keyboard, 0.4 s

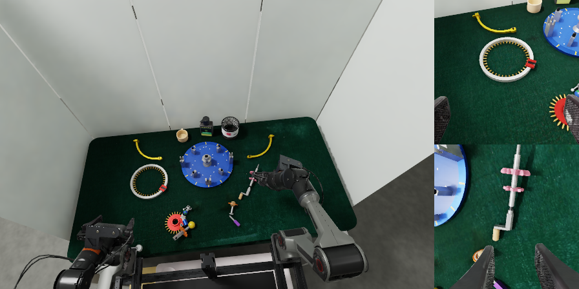R 177 884 377, -25 91 33, 92 33 -19, 35. L -344 793 203, 3 56 82, 100 6 -8, 100. Camera 1051, -1 85 53, 100 1 0

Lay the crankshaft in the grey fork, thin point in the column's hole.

R> a21 f70 w7 k13 e3 x4
